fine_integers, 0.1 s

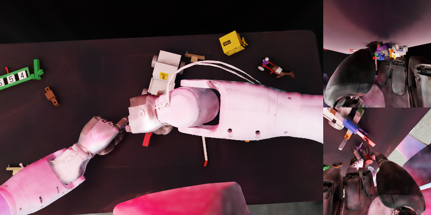R 346 51 197, 4 0 -100, -38 -92 -1, 15, tips -48 -77 196, -45 -100 196, -28 -75 101, -8 -76 93, 11 -84 84. L 379 129 38, 32 -46 -83, 81 -32 49, 13, tips -44 84 192, -44 106 191, -28 79 97, -7 80 91, 12 87 82. Camera 240 24 946, 20 -2 -98, -11 -99 0
34616,5077,19673,-30784,6111,-573,1528,-4843,-7664,19646,-4529,-9988,19650,-2824,-7465,10094,-831,-7572,9257,1129,-8387,8371,37884,12921,3757,21609,13440,401,1287,-4422,8448,19187,-4366,10550,19104,-2765,7878,9657,-689,8021,9071,1243,8668,8216

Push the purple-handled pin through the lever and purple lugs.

34616,5077,19672,-30779,6101,-572,0,-4848,-7651,19652,-4525,-9978,19646,-2824,-7465,10094,-831,-7572,9257,1128,-8387,8371,37669,12418,3329,21497,13457,385,0,-4422,8446,19188,-4365,10548,19103,-2776,7893,9638,-685,8015,9079,1243,8669,8216
